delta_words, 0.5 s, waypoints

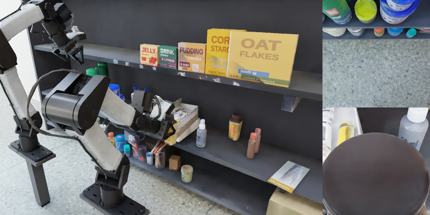R 29 454 839, 59 49 64, 74 -1 -68, 41. L -377 254 1096, 29 89 36, 80 -2 -60, 98. Camera 565, 0 40 92, 100 0 0

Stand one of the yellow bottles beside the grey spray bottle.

R right 61 down 7 near 34 ccw 6 close 41 L right 0
